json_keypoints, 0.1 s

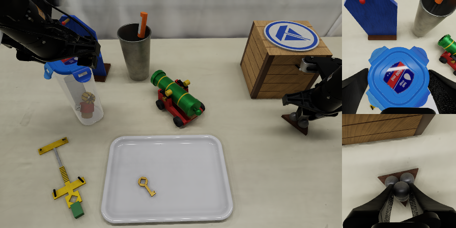R 383 -327 38, 24 -2 -97, -8 -100 0, 23. L 399 208 182, 49 -6 -87, -11 -99 0, 88. Camera 20 10 484, 63 -1 -78, 1 -100 2
{"right": {"points": [354.1, -325.1, 154.7, 385.2, -305.6, 38.5, 381.7, -348.5, 38.3]}, "left": {"points": [340.6, 214.7, 286.6, 393.3, 154.6, 182.2, 405.4, 261.5, 182.2]}}

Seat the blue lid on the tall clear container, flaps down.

{"right": {"points": [354.1, -325.1, 154.7, 384.9, -308.8, 38.5, 382.0, -345.4, 38.3]}, "left": {"points": [341.2, 216.7, 285.7, 394.5, 162.6, 181.0, 405.0, 258.9, 181.3]}}
